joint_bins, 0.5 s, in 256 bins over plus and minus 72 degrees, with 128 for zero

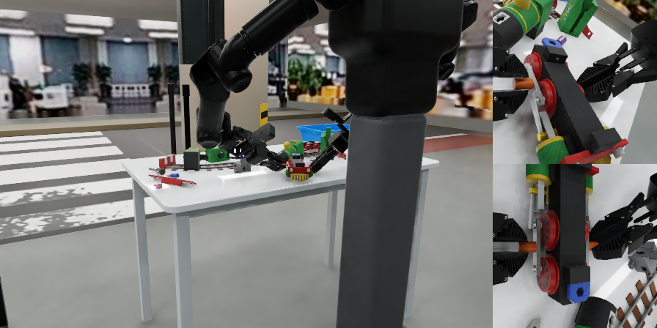R joints 134 -132 -79 -113 -54 20 -19, 298 2 22, 34 60 -72, 87 -49 0, 13. L joints -36 44 -73 -56 -27 -57 -6, 350 102 35, 7 -88 -48, -62 34 -71, 14. Camera -729 828 344, 86 -46 -23, -47 -88 0

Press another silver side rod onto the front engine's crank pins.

128 128 128 128 128 128 128 52 129 128 128 126 128 129 128 54
